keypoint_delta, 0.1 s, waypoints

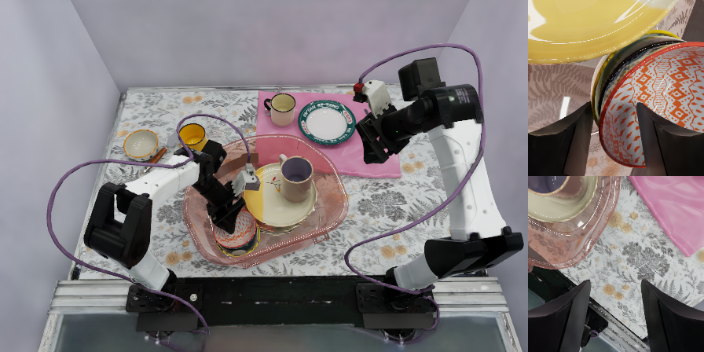R 240 656 456, -38 85 36, 72 3 70, 50. L -110 888 376, 54 81 -23, 28 -44 -85, 44. Camera 958, -2 86 51, 100 2 0

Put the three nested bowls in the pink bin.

R499500499497500498504500504 L501474514507497501504499509
